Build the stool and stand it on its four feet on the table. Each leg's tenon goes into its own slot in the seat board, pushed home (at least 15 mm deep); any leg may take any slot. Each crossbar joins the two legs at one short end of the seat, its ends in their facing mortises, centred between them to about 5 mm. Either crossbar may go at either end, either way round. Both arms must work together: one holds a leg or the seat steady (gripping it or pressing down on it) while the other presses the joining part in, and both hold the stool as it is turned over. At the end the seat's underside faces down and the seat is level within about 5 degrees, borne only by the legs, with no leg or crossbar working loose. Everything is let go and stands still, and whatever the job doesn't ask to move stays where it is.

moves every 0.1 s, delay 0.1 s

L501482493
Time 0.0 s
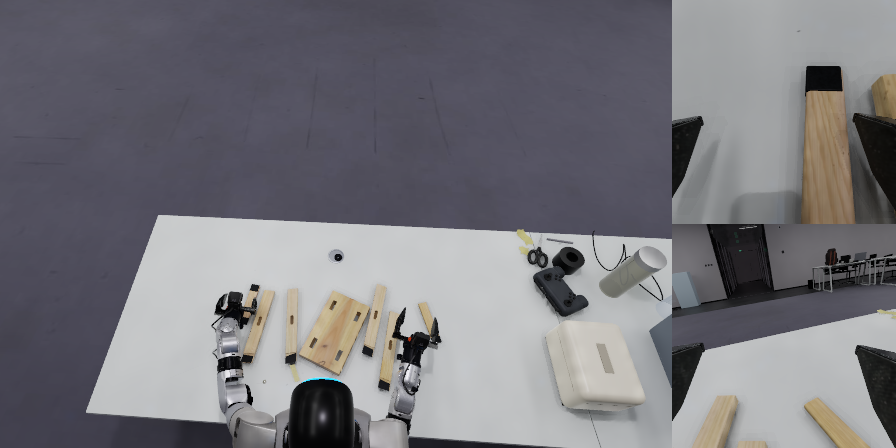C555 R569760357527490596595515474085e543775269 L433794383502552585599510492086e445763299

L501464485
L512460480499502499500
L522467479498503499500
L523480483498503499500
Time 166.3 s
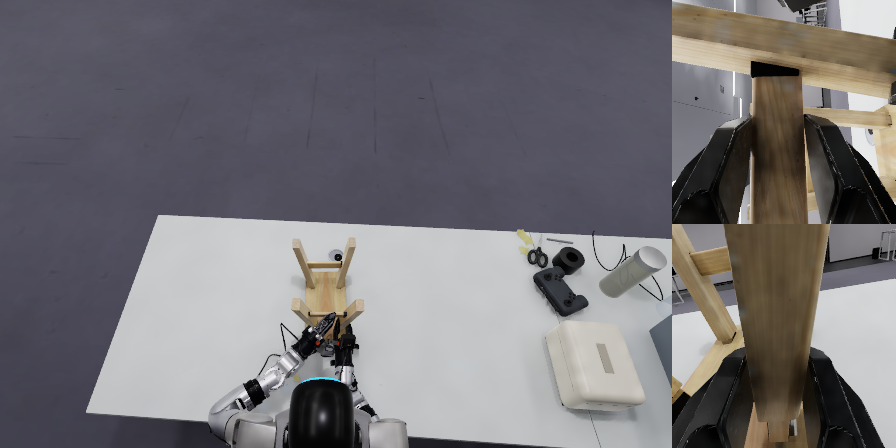C555 R514781361498499600598520503022e539776276 L508762355567490573500599514028e441765292

hold
hold
hold
hold
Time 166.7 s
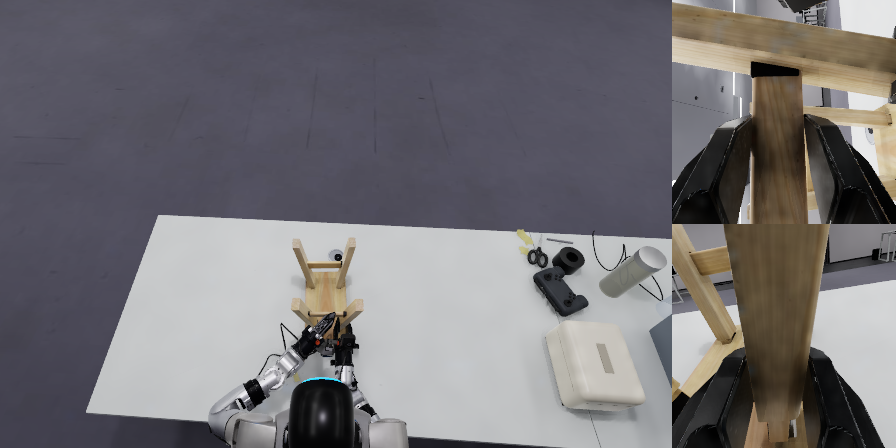C555 R514781361498498600598519503022e539776276 L508762356567490574500599514028e441765292

L501499499500501499523
L501500499500501499523
L500500499500500500519
R500496500 L498503502
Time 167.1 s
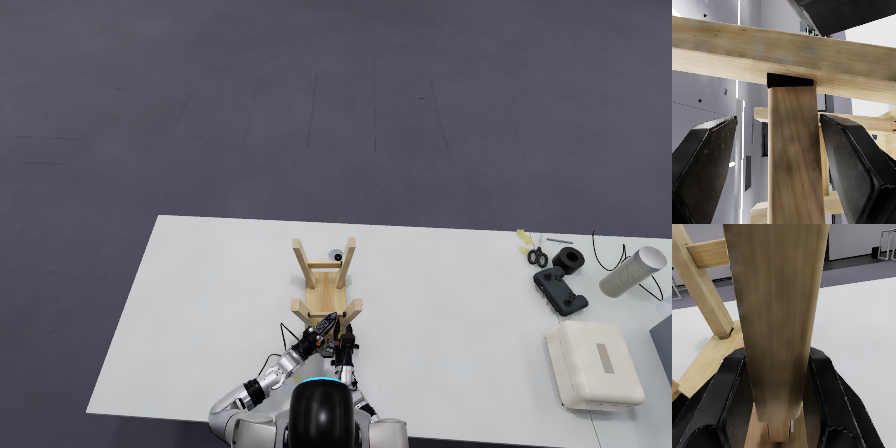C555 R515782361498500600598518502022e539775276 L509761355568488572502599515048e441765292

R500496500 L497503502
R500497500 L498503501
R500497500 L499503500
R500497500 L499502500
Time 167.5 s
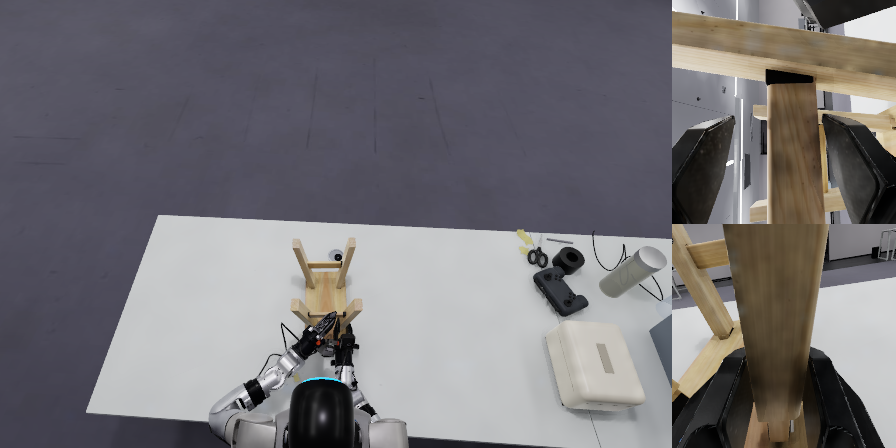C555 R515782361498500600598518502022e539775276 L509761355567489573501599515049e441765292

R500497500 L499502500
R500498500 L488504490
L478505479
L475501476
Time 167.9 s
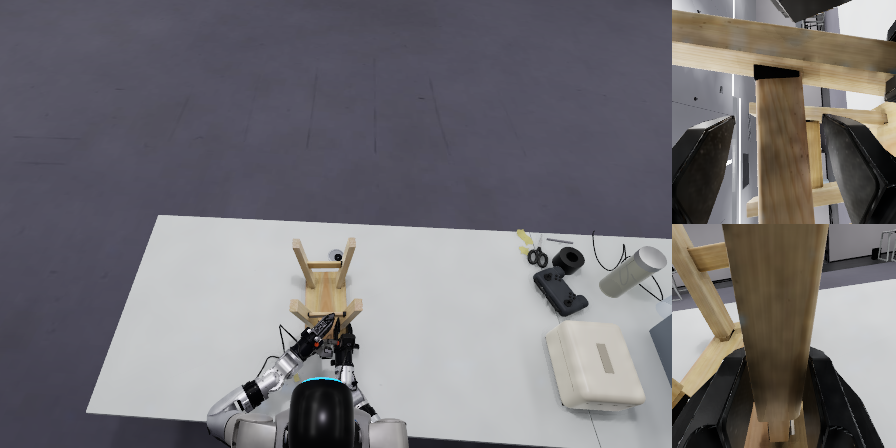C555 R515781361498499600598518502022e539775276 L506763353567491574499599513049e439764290

L474496480502501497500
L469495483501501496500
L468498486500501496500
L480496492496500490500
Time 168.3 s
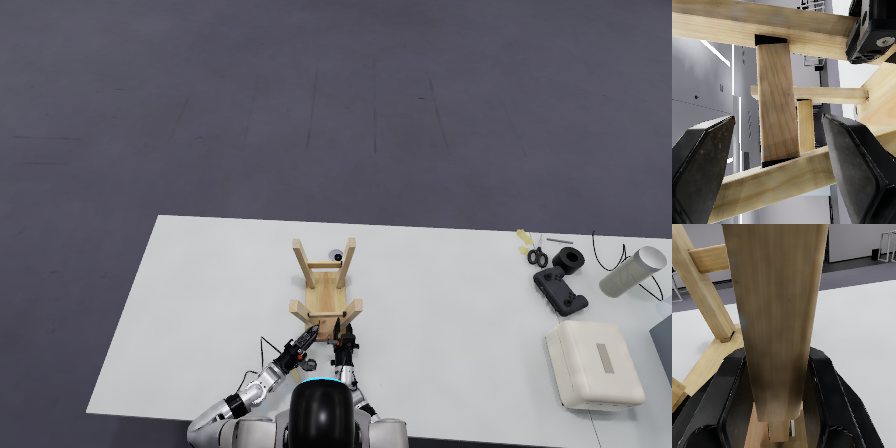C555 R515781361498499600598518502022e539775276 L493764345567490574499599514049e431759281

L489498497492498485500
L495500500489497481500
L497502501488496480500
L498503503487496479500
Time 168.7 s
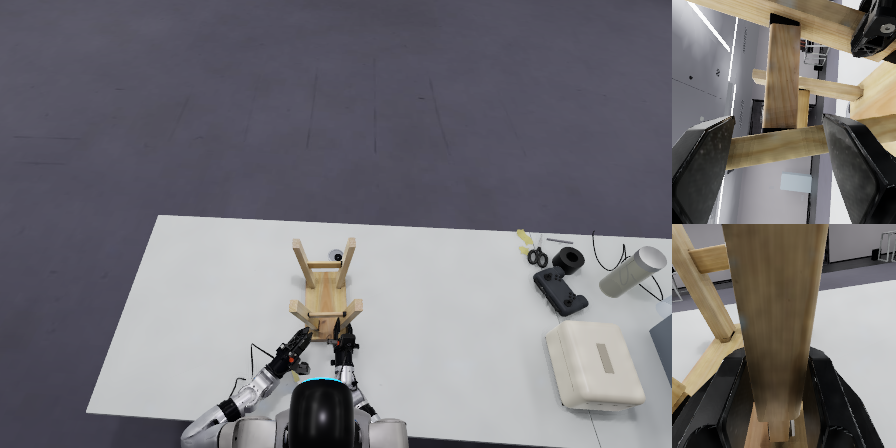C555 R515781361498499600598518503022e539775276 L491763344563485577519598504049e430759277

L497506503486496480500
L497506503486496480500
L497506502487496480500
L497506503487495479500
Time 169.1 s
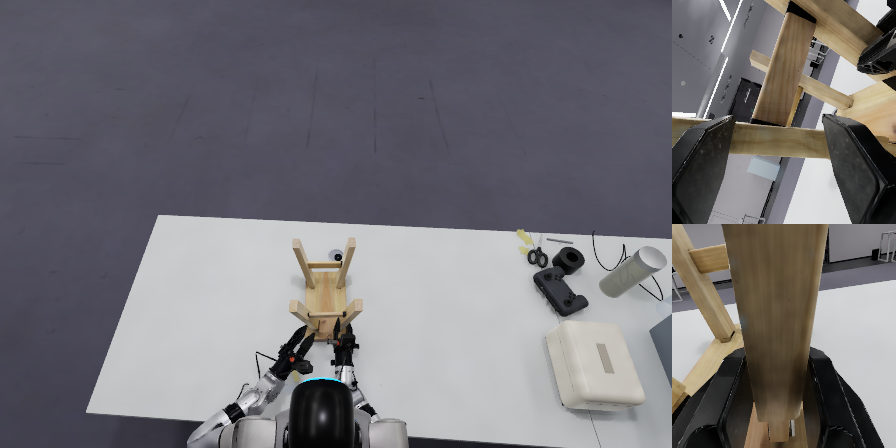C555 R515781361498499600598518503022e539775276 L491765345556483581538592492049e433762276

L497506503486496480500
L497506503486496480500
L497506502486496480500
L498506501487496479500
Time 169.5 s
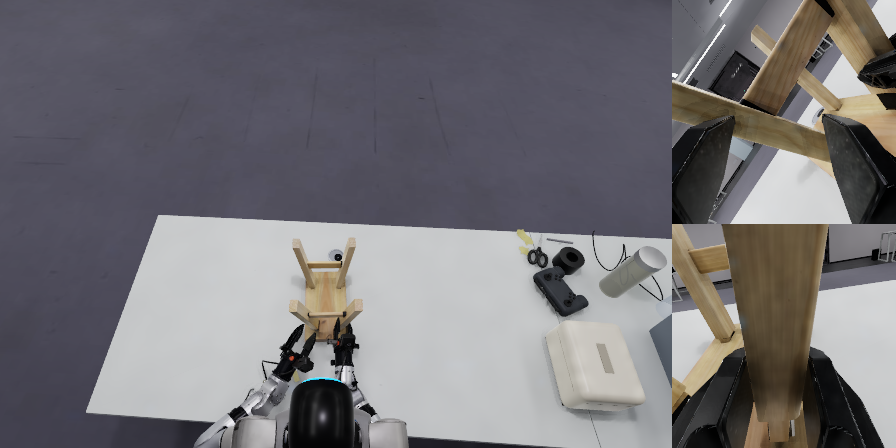C555 R515781361498499600598518503022e539775276 L490766346548484586559579482049e436765274

L498505501487496479500
L499505501487496478500
L499506502486496479500
L499505501487497479500
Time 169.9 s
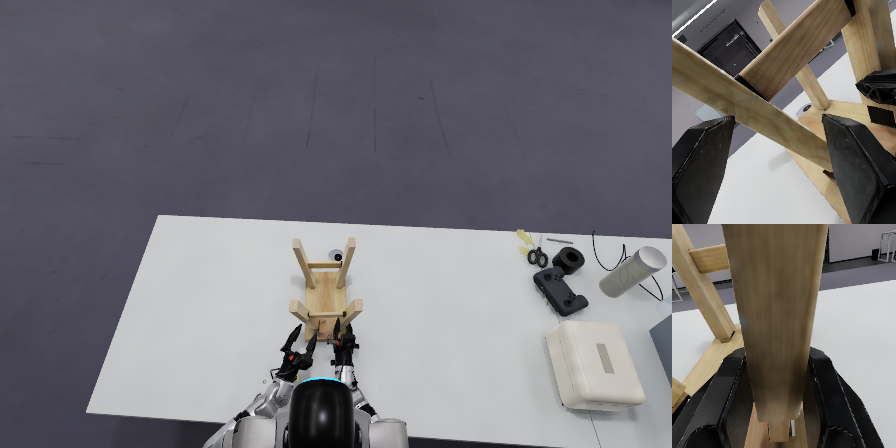C555 R515781361498499600598518503022e539775276 L490768347539487591577559475049e440768272

L499505501487497479500
L500506500487497479500
L500506500487497478500
L500506500486497479500
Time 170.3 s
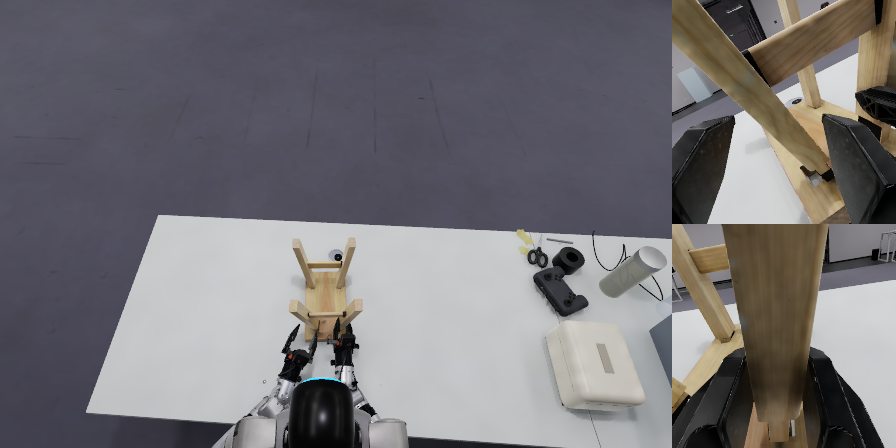C555 R515781361498499600598518503022e539775276 L489770348531492595591532473049e444770270

L500506501486497479500
L501506500486497479500
L501508500486497479500
L502507500487497478500
